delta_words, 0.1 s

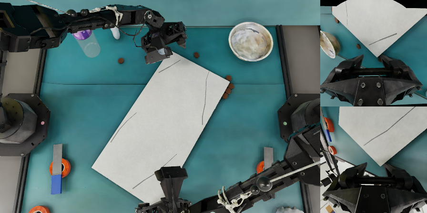R -29 765 -78, -45 89 4, 89 44 11, 61. L 43 763 446, 45 89 -4, -89 45 -10, 61. Camera 792, -1 96 29, 100 1 0

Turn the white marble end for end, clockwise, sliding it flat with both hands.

R left 23 up 9 away 22 tipaway 2 cw 2 tipleft 1 L right 22 up 6 near 27 tipnear 2 cw 3
